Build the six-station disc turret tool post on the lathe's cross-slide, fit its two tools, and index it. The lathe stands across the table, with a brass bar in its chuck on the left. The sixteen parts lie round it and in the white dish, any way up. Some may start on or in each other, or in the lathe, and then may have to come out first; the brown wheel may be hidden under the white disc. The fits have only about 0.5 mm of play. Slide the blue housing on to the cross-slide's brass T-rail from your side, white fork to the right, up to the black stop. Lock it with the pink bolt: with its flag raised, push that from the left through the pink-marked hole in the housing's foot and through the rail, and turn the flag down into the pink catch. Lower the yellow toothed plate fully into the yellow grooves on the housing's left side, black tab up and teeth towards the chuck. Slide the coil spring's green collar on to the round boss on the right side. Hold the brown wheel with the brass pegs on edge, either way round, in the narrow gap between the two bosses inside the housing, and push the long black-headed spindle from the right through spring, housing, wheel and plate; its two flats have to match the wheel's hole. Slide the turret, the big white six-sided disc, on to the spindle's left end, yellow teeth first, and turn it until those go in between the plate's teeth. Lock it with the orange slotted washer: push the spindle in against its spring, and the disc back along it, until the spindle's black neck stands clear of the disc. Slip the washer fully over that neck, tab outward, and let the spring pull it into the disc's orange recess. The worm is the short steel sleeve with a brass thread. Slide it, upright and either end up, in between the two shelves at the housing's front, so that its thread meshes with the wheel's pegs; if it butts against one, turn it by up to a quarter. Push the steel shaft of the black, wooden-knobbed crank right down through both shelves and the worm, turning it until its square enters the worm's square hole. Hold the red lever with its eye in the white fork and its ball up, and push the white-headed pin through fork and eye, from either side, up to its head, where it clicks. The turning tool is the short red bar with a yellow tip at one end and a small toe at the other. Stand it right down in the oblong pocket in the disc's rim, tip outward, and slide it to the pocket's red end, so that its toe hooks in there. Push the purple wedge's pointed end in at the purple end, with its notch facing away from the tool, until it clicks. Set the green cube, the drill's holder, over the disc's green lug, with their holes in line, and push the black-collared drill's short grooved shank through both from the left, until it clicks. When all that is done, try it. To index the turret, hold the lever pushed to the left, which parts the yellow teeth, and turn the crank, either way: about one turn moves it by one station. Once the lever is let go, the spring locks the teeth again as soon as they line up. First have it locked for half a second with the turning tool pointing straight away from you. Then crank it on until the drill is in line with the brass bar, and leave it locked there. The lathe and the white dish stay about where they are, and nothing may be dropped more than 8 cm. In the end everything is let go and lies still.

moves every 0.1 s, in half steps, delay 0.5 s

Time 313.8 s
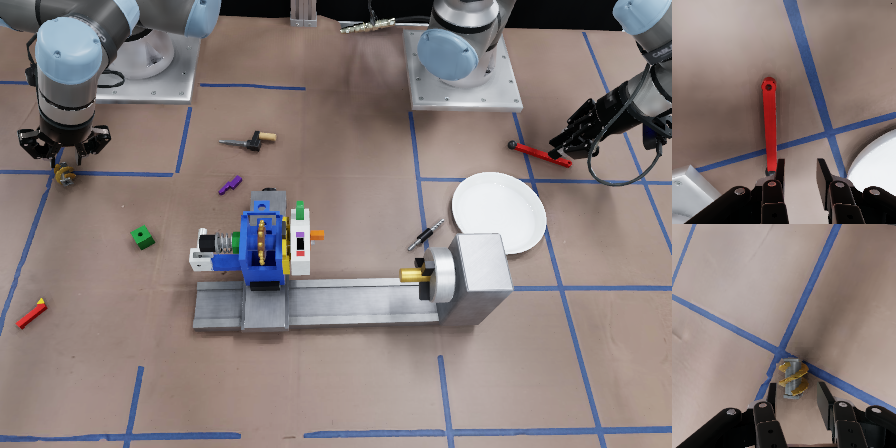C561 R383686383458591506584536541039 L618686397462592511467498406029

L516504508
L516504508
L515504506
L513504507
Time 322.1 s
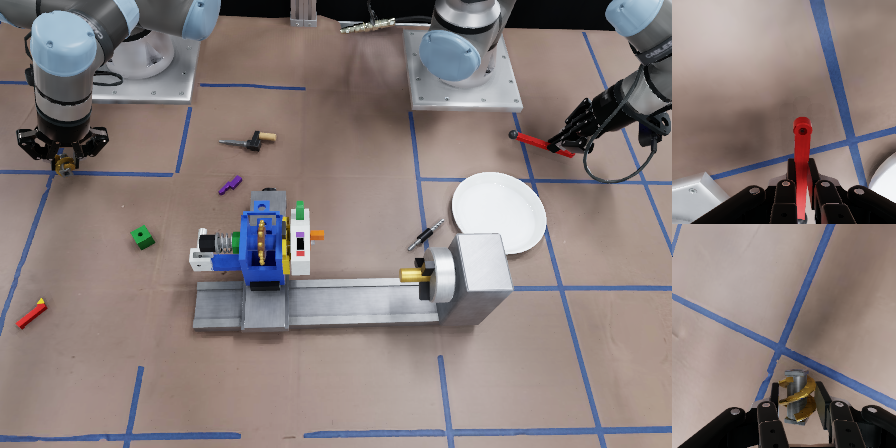C561 R384687382462592499586536537034 L618687401464592514466501406012

R547490486481500492490 L465472481501496502490
R549490488481500492490 L465472481
R549490488480500490490 L465472481502496499490
R549490488480500490490 L468472482502496499490
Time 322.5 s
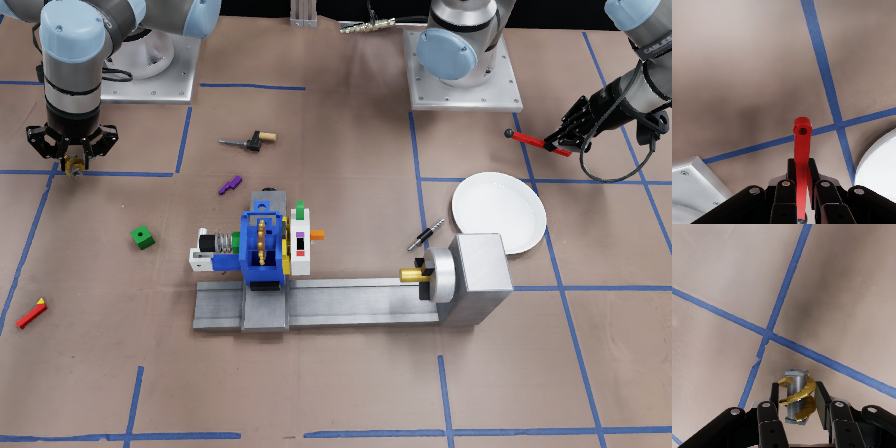C561 R389686380465593492587536535034 L614684399463592514467501406012

R549490488480500490490 L468472482500496500490
R547490486480500490490 L467472480501496502490
R547490486481500492490 L465472481
R546490487481500492490 L465472481501496502490
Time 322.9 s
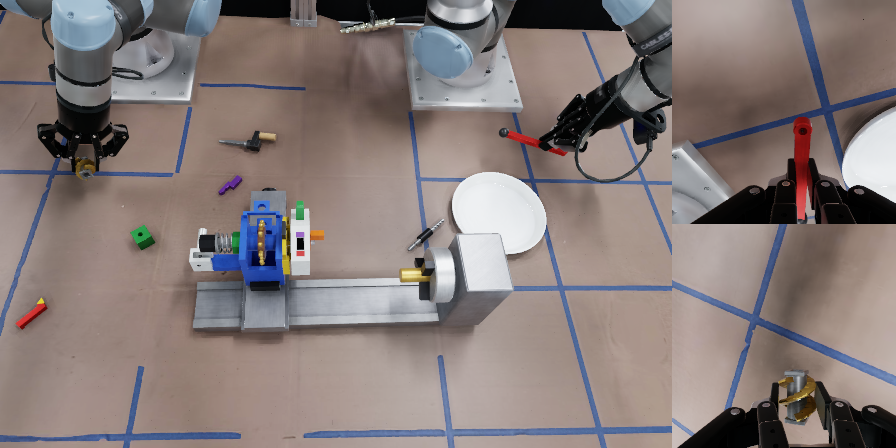C561 R395685378468594485588535532034 L610681397462592514469501405012

R547490486481500492490 L465472481
R549490488481500492490 L465472481501494502490
R549490488480500490490 L465472481
R549490488481500492490 L465472481
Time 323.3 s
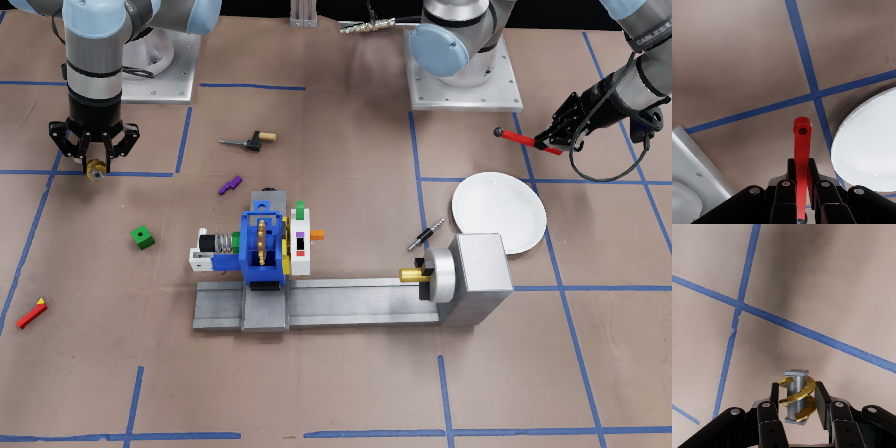C561 R401684377472593477589534529034 L606678395462591514470502405012

R549490488480498490490 L465472481500496500490
R549490488481498492490 L465472481500496500490
R549490488480498490490 L465470481
R547490489481500492490 L468472482501496502490
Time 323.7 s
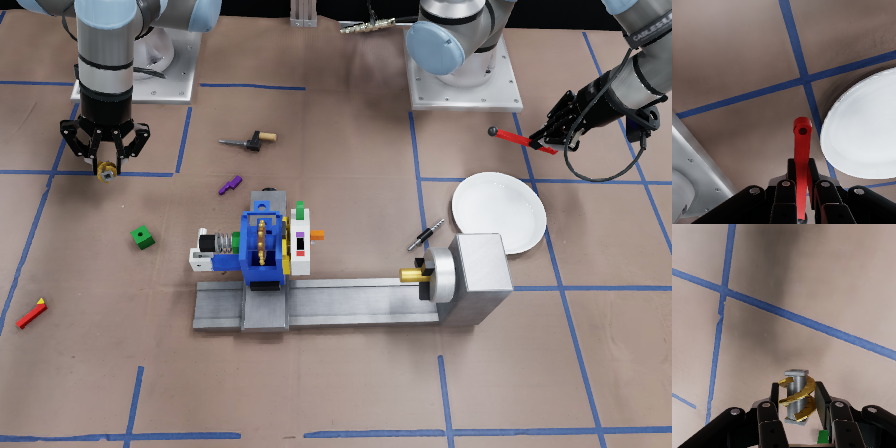C561 R406682375475592470591533526034 L602675393461591514472502404012

R549490488481500492490 L467472480
R549490488481500492490 L467472480501496502490
R549490488481500492490 L465472481
R547490486483500491490 L465472481501496502490
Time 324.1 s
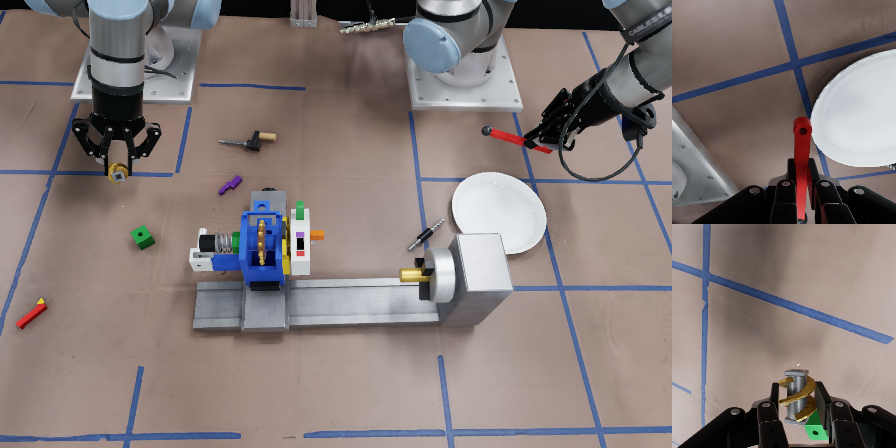C561 R412681374478590462592532524034 L597672391461591513473503404012

R547490486481500489490 L465472481
R549490488481500489490 L465470481501496502490
R549490488480500490490 L465470481501494502490
R547492489481500492490 L465472481
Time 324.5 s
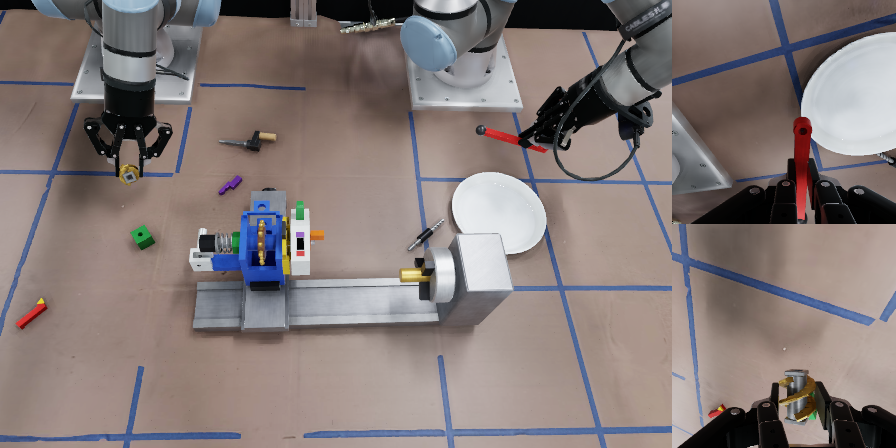C561 R417680372481587455593531521034 L593669388460591513475503403012

R547492489481500492490 L465472481
R547490489481500492490 L465472481500496500490
R549490488481500492490 L465470481500496500490
R547490489481498492490 L465472481
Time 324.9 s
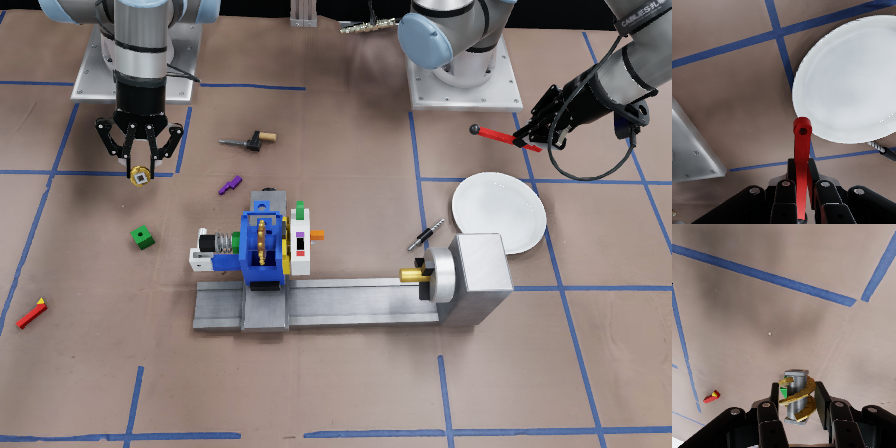C561 R423679371485584448594528518034 L589666386459590513476504403012

R547490489481498492490 L465472481501496502490
R547490489481498492490 L465472481
R547490489480500490490 L465470481501496502490
R546490487481500492490 L465472481
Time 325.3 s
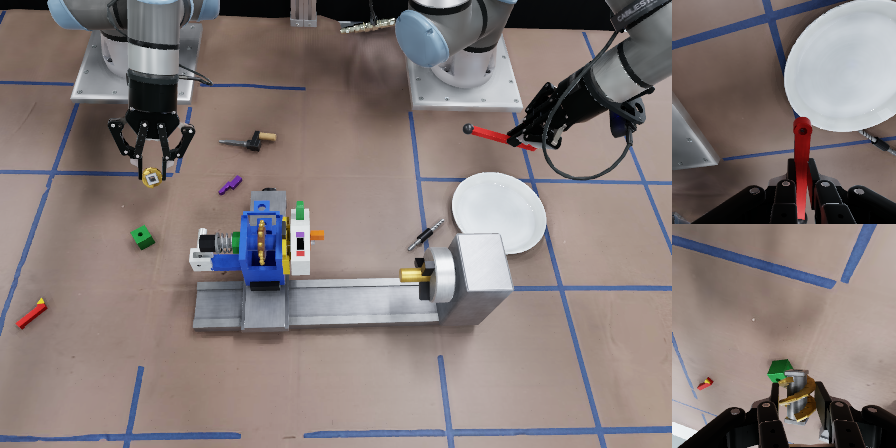C561 R429678369488580442595526516034 L585663384458590513478504402012

R546490487481500492490 L465472481501496502490
R547490489481500492490 L465472481
R547488486480500490490 L465472481501496502490
R547488486480500490490 L465472481
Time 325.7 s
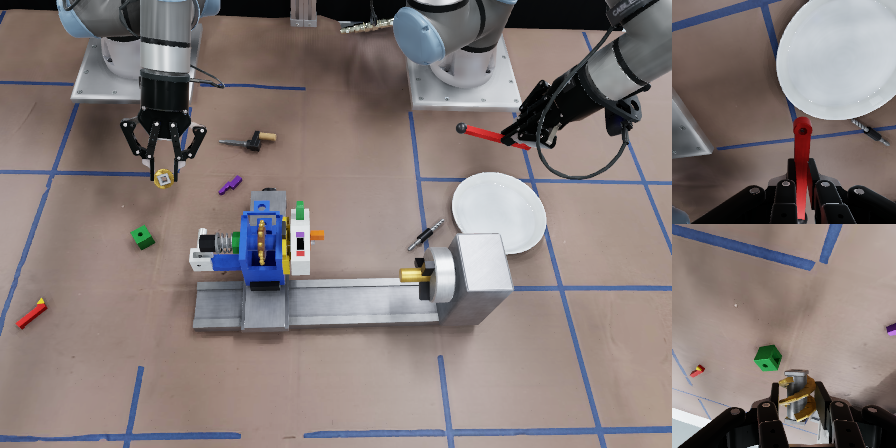C561 R434677368491576435596524515034 L580660382458590513480504402012

R547488486480500490490 L465472481503496500490
R549488488481500492490 L465472481503496500490
R549490488481500492490 L465472481501494502490
R549490488481500492490 L465472481
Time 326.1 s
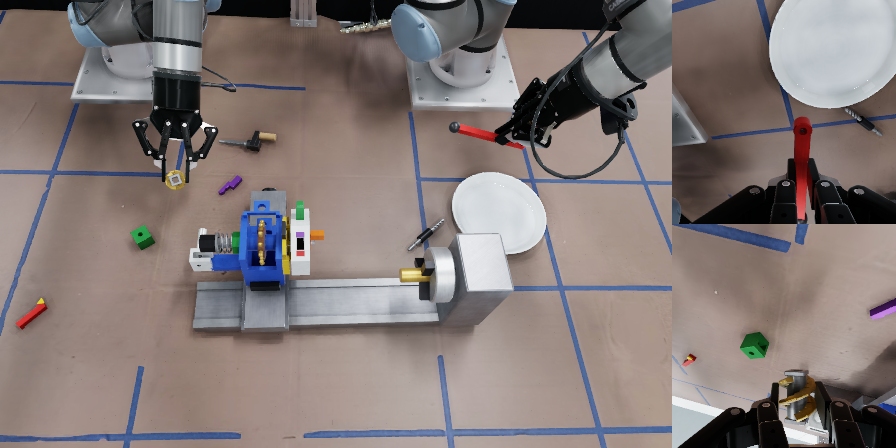C561 R440676366493571430597522513034 L576657380457589513481505402012

R549490488481500492490 L465472481
R549490488480500490490 L465472481501496502490
R549488488480500490490 L464472480
R546490487481500492490 L465472481501496502490
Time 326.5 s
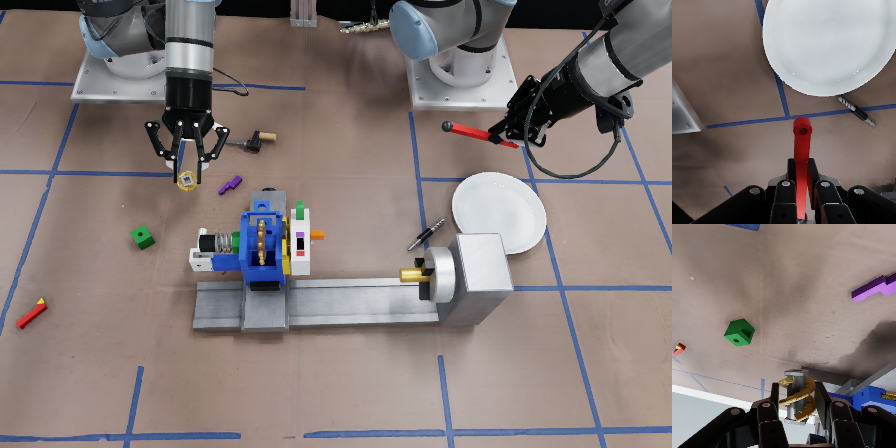C561 R445674365496565424598519511034 L572654378456589513483506402012

R546488487481500492490 L465472481
R546490487481500492490 L465472481501496502490
R549488488480500490490 L464472482
R547490489483500491490 L465472481501496502490
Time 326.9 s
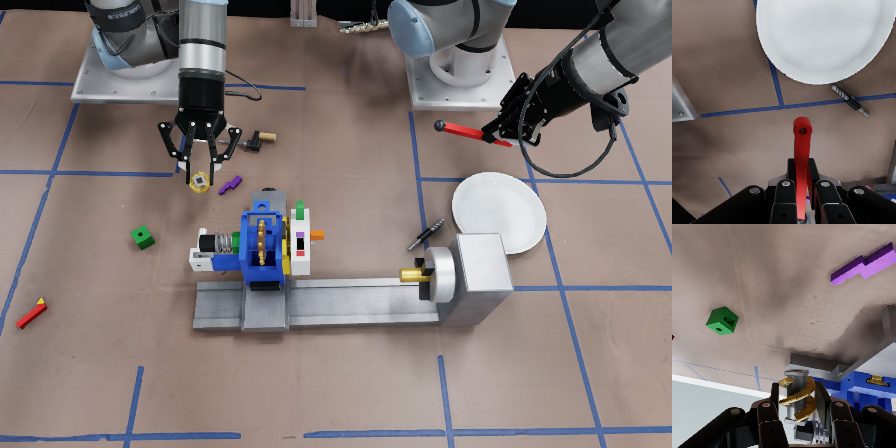C561 R451673363498559419598516509034 L568651376456589512484506401012

R549490488481500489490 L465472481
R549490488481500492490 L465472481501496502490
R549490488480500490490 L465472481501496502490
R547490489481500492490 L465472481
